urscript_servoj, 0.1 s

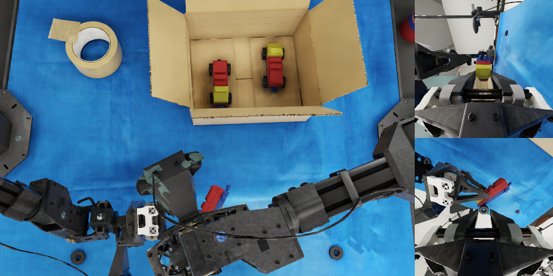R joints 22 36 -43 1 99 85, -194 2 187, 0 -5 -100, 45 -89 4, 27. L joints -35 21 41 -43 -68 109, -160 15 140, 7 -100 -1, 1 1 -100, 31. Camera -162 14 789, 21 -2 -98, 2 -100 2
servoj([0.3836, 0.6246, -0.7426, 0.0158, 1.7365, 1.4897]) # right
rq_move(133) # right
servoj([-0.6109, 0.3653, 0.7165, -0.7439, -1.1911, 1.9049]) # left
rq_move(115) # left

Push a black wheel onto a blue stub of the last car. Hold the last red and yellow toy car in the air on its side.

servoj([0.3867, 0.6189, -0.7704, 0.0098, 1.7441, 1.4998]) # right
rq_move(182) # right
servoj([-0.6189, 0.3665, 0.7059, -0.7442, -1.1974, 1.9014]) # left
rq_move(178) # left
